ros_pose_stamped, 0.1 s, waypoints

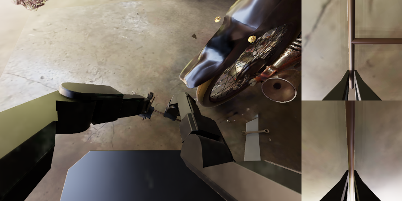R 525 -88 37, 5 8 -100, -91 42 -1, 9. L 529 54 37, 7 -4 -100, -42 -91 1, 9. Base. Camera 219 23 755, 49 -1 -87, 0 -100 0
right_pose: {position: {x: 0.5248, y: -0.0877, z: 0.0374}, orientation: {x: -0.538, y: 0.842, z: 0.022, w: 0.042}}
right_gripper: {position: 0.0089}
left_pose: {position: {x: 0.5295, y: 0.0544, z: 0.0374}, orientation: {x: 0.976, y: -0.216, z: 0.038, w: 0.013}}
left_gripper: {position: 0.0088}
base: {forward: 0.0000, left: 0.0000, turn_left: 0.000}

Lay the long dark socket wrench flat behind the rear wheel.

right_pose: {position: {x: 0.5261, y: -0.0900, z: 0.0233}, orientation: {x: -0.543, y: 0.839, z: 0.019, w: 0.035}}
right_gripper: {position: 0.0000}
left_pose: {position: {x: 0.5308, y: 0.0522, z: 0.0230}, orientation: {x: 0.977, y: -0.210, z: 0.039, w: 0.012}}
left_gripper: {position: 0.0000}
base: {forward: -0.0007, left: -0.0004, turn_left: 0.001}
